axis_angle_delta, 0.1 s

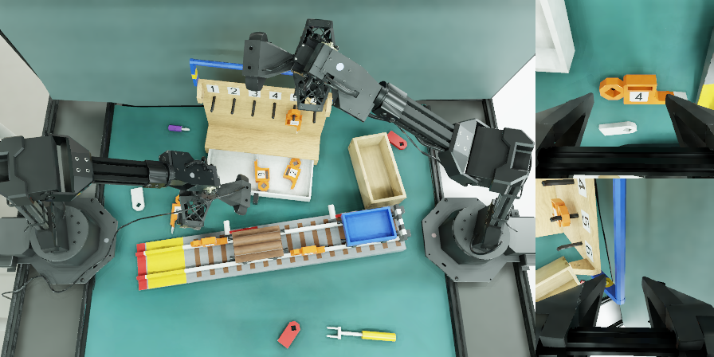R 263 -72 342, 50 -6 -86, 86 -10 51, 34. L 86 205 40, 1 35 -94, -100 3 0, 67. Camera -198 26 1035, 33 -2 -94, -1 -100 1

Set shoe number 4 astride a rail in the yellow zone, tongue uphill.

right position: 0.0 0.0 0.0; rotation: 0.57 -0.14 -0.81 0.2; gripper: 3.4
left position: 0.3 0.0 0.1; rotation: -0.60 -0.53 0.60 0.6; gripper: 6.9
